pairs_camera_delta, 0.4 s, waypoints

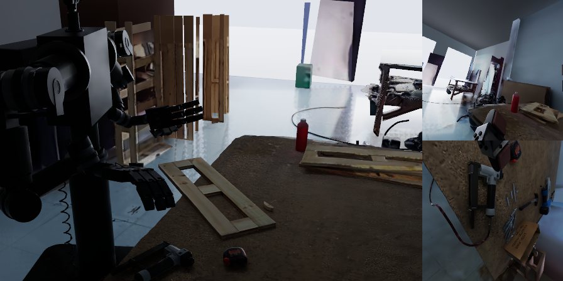R -210 219 1516, 93 35 10, -4 36 -93, 117, tips -37 85 167, 69 210 227, 65 238 202, 64 257 170. L -143 -111 2394, 80 59 15, -60 73 31, 122, tips -34 -91 164, 69 -223 214, 65 -250 189, 62 -267 155. Base. Camera 919, 0 -94 -34

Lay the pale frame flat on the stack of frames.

R: position x=+0 y=+0 z=+0 index index_x=-1 index_y=+0 index_z=+0 middle middle_x=+0 middle_y=+0 middle_z=+0 ring ring_x=+0 ring_y=+0 ring_z=+0 | L: position x=+0 y=+0 z=+0 index index_x=+0 index_y=+0 index_z=+0 ring ring_x=-1 ring_y=+0 ring_z=+0 | base forward=+3 left=-10 turn_left=+1.0
